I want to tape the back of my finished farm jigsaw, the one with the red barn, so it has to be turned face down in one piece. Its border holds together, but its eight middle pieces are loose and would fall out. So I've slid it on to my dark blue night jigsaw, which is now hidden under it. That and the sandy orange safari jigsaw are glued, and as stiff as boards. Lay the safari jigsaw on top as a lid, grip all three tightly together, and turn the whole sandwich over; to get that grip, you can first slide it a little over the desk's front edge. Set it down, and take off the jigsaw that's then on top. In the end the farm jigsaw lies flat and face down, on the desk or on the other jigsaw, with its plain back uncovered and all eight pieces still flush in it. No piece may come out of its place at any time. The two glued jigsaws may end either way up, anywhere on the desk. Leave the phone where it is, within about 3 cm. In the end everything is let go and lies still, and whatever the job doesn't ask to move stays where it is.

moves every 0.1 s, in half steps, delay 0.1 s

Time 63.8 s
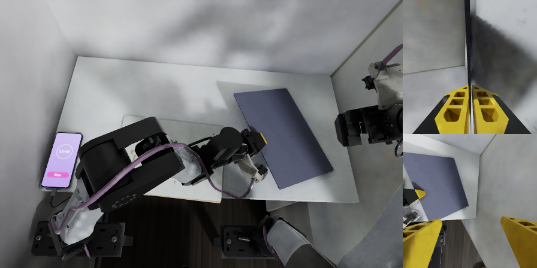C566 R598604304528587541593465510094 L565662316587529540474596488002

hold
hold
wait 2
L502508498491502513514
L502516498484502527511
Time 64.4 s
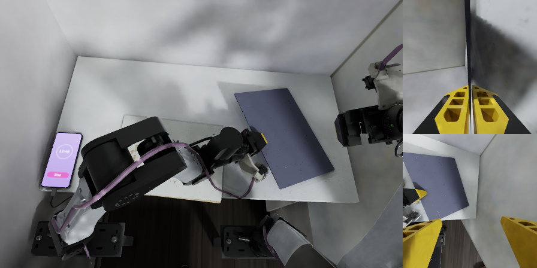C566 R598604304528587541593465510094 L565663317587529539474596488003

L502516500481500539520
L504490506485500541511
L507468508489500541517
L504470506489500543512
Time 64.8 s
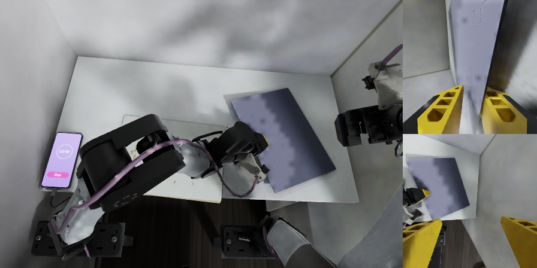C566 R598604304528587541593465510094 L566671316579552532454586475026

L498480504489500545506
L492490503491500547500
L486504503491502551500
L484522501490502553500
